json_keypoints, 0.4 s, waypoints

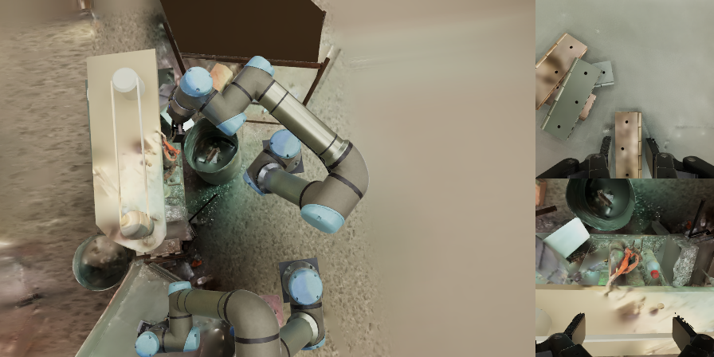R 375 -321 891, 45 4 -89, -1 100 4, 88. L 535 364 490, 0 0 -100, -45 -89 0, 37. Camera 112 84 2060, -2 -16 -99, -99 13 0
{"right": {"points": [320.7, -325.8, 997.4, 375.8, -374.5, 888.4, 374.7, -267.0, 892.9]}, "left": {"points": [534.7, 363.3, 610.0, 522.1, 338.1, 489.9, 547.7, 389.3, 490.1]}}

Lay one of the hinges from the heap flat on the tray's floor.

{"left": {"points": [534.8, 363.2, 610.0, 530.4, 354.8, 490.0, 539.4, 372.8, 490.1]}}
